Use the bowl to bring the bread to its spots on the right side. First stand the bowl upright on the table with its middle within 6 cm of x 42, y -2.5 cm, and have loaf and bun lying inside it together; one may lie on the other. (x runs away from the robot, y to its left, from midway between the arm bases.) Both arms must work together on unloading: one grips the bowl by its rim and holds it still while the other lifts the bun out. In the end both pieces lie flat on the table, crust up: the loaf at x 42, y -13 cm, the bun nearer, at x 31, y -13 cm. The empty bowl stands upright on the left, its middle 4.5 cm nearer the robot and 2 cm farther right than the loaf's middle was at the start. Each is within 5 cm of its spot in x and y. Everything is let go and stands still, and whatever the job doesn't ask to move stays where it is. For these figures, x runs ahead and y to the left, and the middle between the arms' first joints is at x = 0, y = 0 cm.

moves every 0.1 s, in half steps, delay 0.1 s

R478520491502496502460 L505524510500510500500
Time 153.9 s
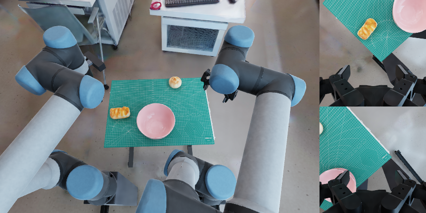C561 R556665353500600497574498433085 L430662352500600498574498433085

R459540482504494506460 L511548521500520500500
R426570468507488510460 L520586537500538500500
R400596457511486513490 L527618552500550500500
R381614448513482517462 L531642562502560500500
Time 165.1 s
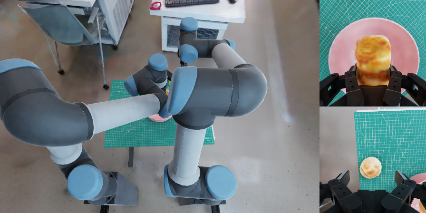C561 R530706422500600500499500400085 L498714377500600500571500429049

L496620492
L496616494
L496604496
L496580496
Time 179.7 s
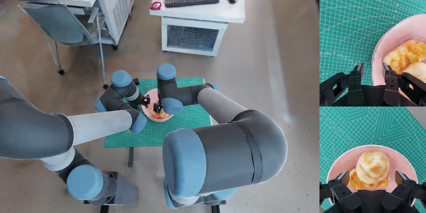C561 R505718367500600500429500430085 L475723370521598506594478525036

R500556498 L502518498
R500538498 L500512498
R500526498 L500508498
R500518498 L500506498498502500464
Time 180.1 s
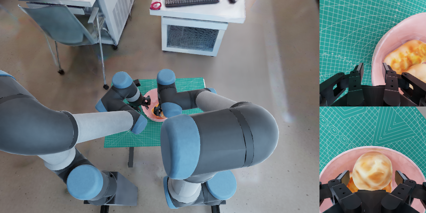C561 R505725367500600500429500430085 L475725370521598506594478525036

R500512498 L500502498498502500464
R500508498500500500460 L498500498500502500464
R500504498500500500460
R500502498500500500460 L498498500500500500477
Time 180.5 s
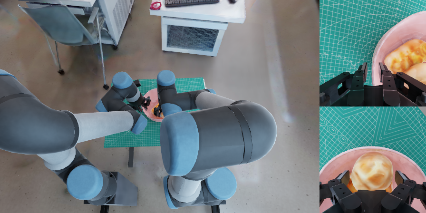C561 R505727367500600500429500430085 L475725370521598505594478525016

L498498500500500500491
R500500500500500500460 L498498500500500500493
R500500500500500500460 L498498500500500500493
R500470502500500500460 L498498500500500500493
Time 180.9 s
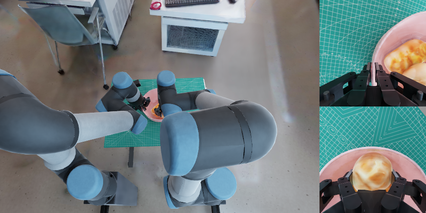C561 R505727367500600500429500430063 L475725370521598505594478525007

R498442502500500500460
R496408504
R496382506
R496390506
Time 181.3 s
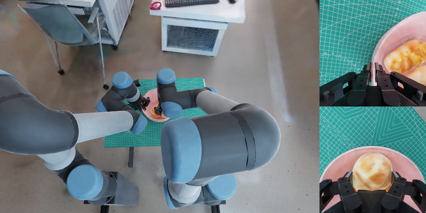C561 R505722367500600500429500430063 L475725370521598505594478525007

R496406506
R498434504
R498458504
R500474504
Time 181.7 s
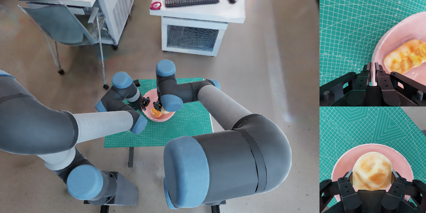C561 R505711367500600500429500430063 L475725370521598505594478525007

R500484504
R500488504
R500490504
R500492502
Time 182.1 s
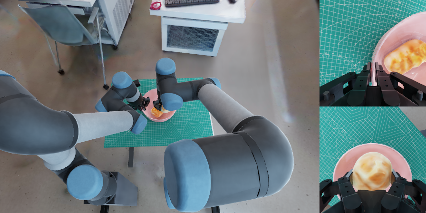C561 R505709367500600500429500430063 L475725370521598505594478525007

R500494502
hold
hold
hold
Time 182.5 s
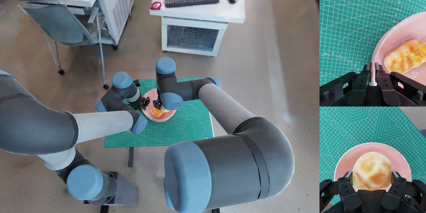C561 R505708368500600500429500430063 L475725370521598506594478525007

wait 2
R519502479
R538500460502500502490
R570498430504500504490
R593496403506502506490
R608508388508502508490
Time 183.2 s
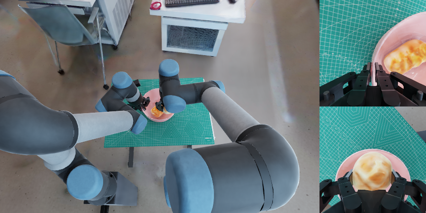C561 R509708364499600501429500430063 L475725370521598506594478525007

R617520378508502508490
R591566401506502506490
R566608427504502504490
R536632456
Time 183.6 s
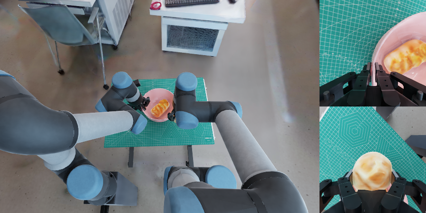C561 R522710351496600504428500431063 L475725370521598506594478525007

R517640477
R507620488
R500600494
R498574496
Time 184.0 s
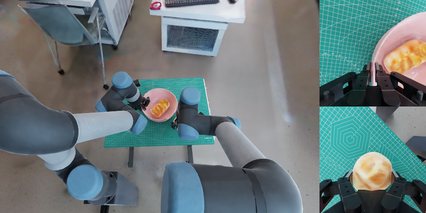C561 R525725348496600505428500431063 L475725370521598506594478525007

R498556498
R498538496500500500522
R498528496500500500522
R498518496500500500522
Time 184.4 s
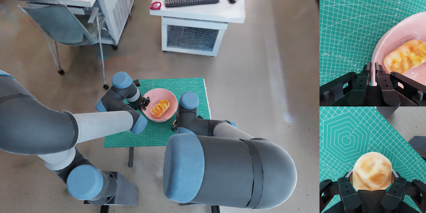C561 R525732348496600505428501431063 L475725370521598506594478525007

R498512496498500500522
R498508496498500500521
R498506496498500500505
R498504496
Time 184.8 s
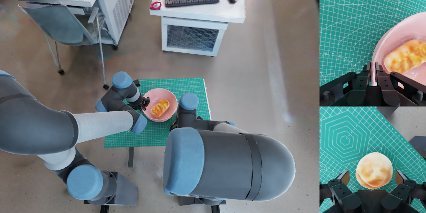C561 R525734348496600505428500431085 L475725370521598506594478525007

hold
hold
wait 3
R502474500
R502448500
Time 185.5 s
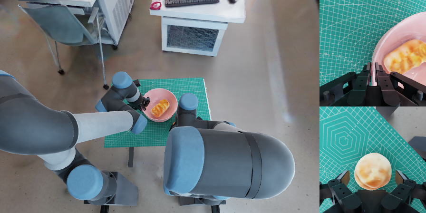C561 R524734347496600505428500431085 L475725370521598506594478525007

R504416498500486502500
R504390500502472502500
R500380504502448504500
R496378508502428504500
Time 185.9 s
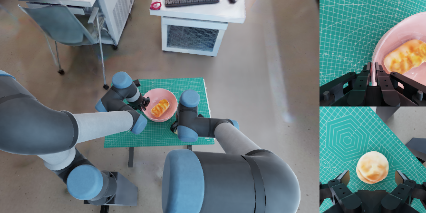C561 R525726347495600504431500428085 L475725370521598506594478525007

R483392525502412504500
R470406540502404504500
R455432558500400506500
R444452571500398506500
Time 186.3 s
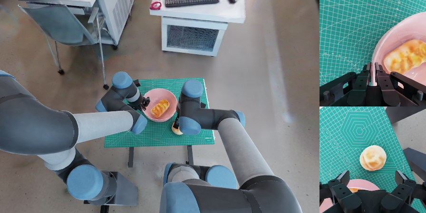C561 R523714349492600502459499409085 L475725370521598506594478525007

R438472579500396506500
R433486585500396506500
R431494586500396506500
R429498588500396506500
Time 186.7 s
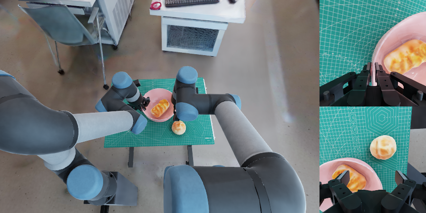C561 R516709358490599498500498400085 L475725370521598505594478525007

R429500588500396506500
R429502588502396506500
R429506584502402506500
R432510582502408506500
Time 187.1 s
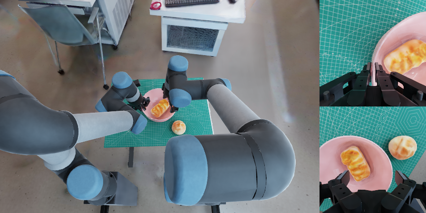C561 R508709368489599493542499409085 L475725370521598505594478525007

R444514565500432504500
R457518548500456502500
R472516531500476502500
R485510517500488500500
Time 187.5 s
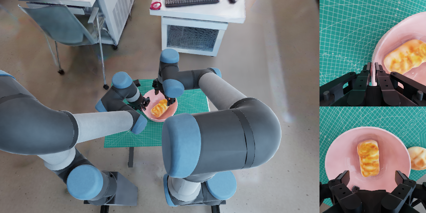C561 R501711376490599490568500426085 L475725370521598505594478525007

R491506510
R496502506
R498500506
R498498506
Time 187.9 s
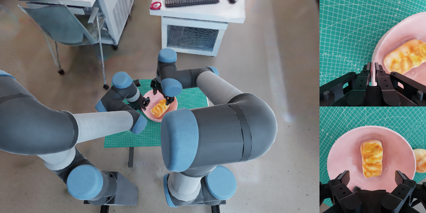C561 R500712377490599490570500429085 L475725370521598505594478525007

R500498504
hold
hold
hold
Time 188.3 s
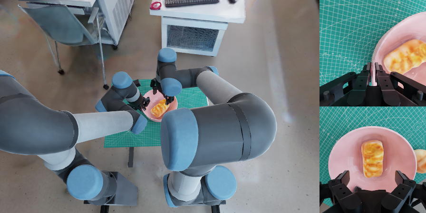C561 R499712378490599490571500429085 L475725370521598505594478525007

hold
R504522502500498500500
R506546502498496500500
R504582498498494498500
R500614492496494498500
R499618490
R495614486
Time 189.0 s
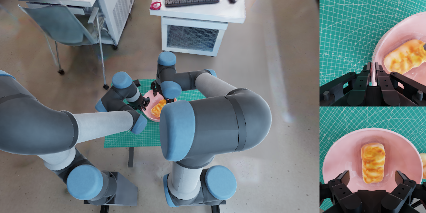C561 R500720378491599490572499431085 L475725370521598505594478525007

R495594486
R495574486
R497554488
R497540490
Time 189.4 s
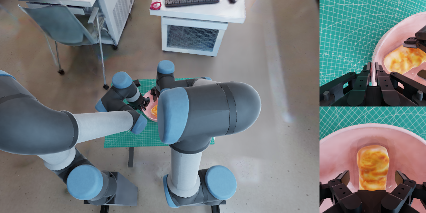C561 R499732377492599489573499431085 L475725370521598505594478525007

R498528492
R498520492
R500514494
R500510494
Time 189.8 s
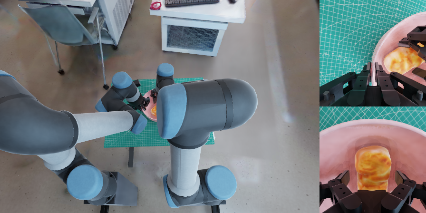C561 R499735377492599489573499432085 L475725370521598505594478525007

R500506494500500500460
R500504494500500500460
R500502494500500500460
R500500494
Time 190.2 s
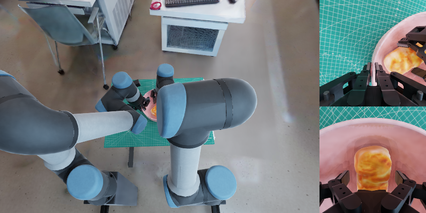C561 R499736377492599489573499432079 L475725370521598505594478525007

R500500496500500500460
R500498498500500500460
R500498500500500500460
R500498500500500500460
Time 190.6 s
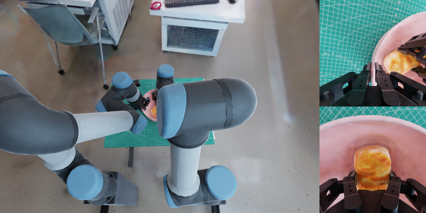C561 R499736376492599489573499432050 L475725370521598505594478525007

R506470506500500500460
R509440513
R519400521
R524368529
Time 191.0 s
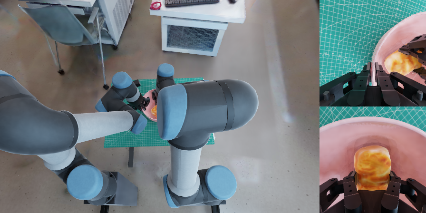C561 R499733376492599489573498432050 L475725370521598505594478525007

R528352534502500502490
R530348534
R524372529
R521400523
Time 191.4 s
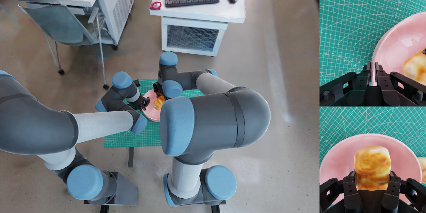C561 R502718380491599489573499432050 L475725370521598505594478525007

R513434517
R509458513
R506476508
R504486506
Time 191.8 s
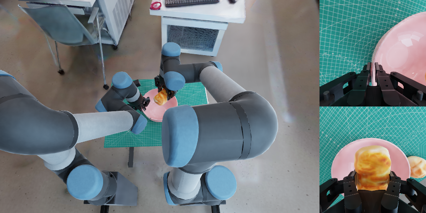C561 R504709381491599489573499432050 L475725370521598505594478525007

R502492506
R502494506
R502494506
R500496504
